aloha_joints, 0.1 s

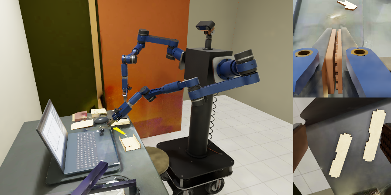R joints 3 53 -81 -78 -77 77, 503 -245 103, 0 1 -100, 34 94 1, 59. L joints 12 114 -23 -33 53 -91, 674 -9 35, 76 2 -65, 2 -100 -1, 1. Camera 824 1152 641, -32 -88 -34, -94 34 0
[0.214, 1.998, -0.395, -0.580, 0.928, -1.584, 0.01, 0.052, 0.924, -1.409, -1.368, -1.345, 1.349, 0.78]

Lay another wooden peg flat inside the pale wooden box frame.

[0.197, 1.927, -0.502, -0.582, 0.945, -1.585, 0.03, 0.052, 0.924, -1.409, -1.368, -1.345, 1.349, 0.80]
